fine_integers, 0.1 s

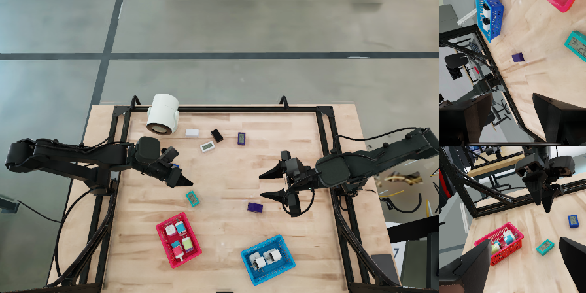R -75 -107 301, -5 95 -29, 97 -3 -26, 54. L -26 128 177, -22 -83 -52, 42 40 -82, 53. Camera -292 21 1027, 43 0 -91, 0 -100 0
-7497,-10722,30126,-15283,-12267,-8450,5389,-2646,12833,17656,7667,26081,-15345,5297

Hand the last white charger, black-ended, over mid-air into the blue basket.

done
